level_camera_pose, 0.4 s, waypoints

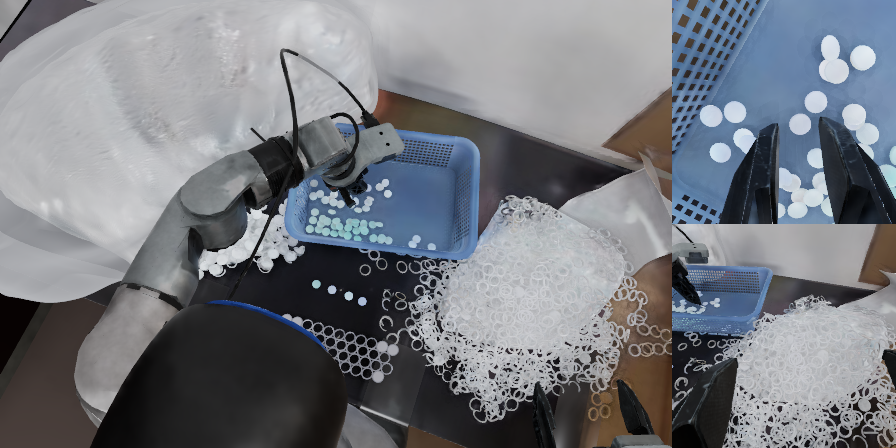R 263 574 10, -2 28 96, 100 1 2, 82. L 31 734 322, 27 95 13, 44 -1 -90, 19. Camera 753, 0 94 33, 100 0 0
R566643253498528596600501502082 L508683331527595513544499410019

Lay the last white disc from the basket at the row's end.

L507684330527596512544499410019
